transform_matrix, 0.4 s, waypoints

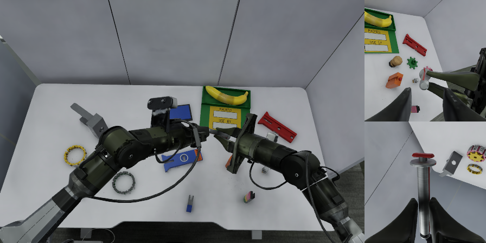R 303 -72 340, 55 64 -53, -82 29 -50, 11. L 287 -18 384, 43 -70 -57, -30 -70 65, 32. Camera 17 27 952, 46 0 -89, 3 -100 2
right matrix: 0.168 -0.815 0.554 0.303 -0.708 0.291 0.643 -0.072 -0.686 -0.500 -0.528 0.340; gripper: 0.011
left matrix: 0.853 -0.298 0.429 0.287 0.108 -0.704 -0.702 -0.018 0.511 0.645 -0.568 0.384; gripper: 0.032

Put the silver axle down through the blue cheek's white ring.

right matrix: 0.168 -0.815 0.554 0.303 -0.708 0.291 0.643 -0.072 -0.686 -0.501 -0.529 0.340; gripper: 0.000
left matrix: 0.849 -0.313 0.425 0.303 0.095 -0.701 -0.707 -0.036 0.519 0.641 -0.566 0.365
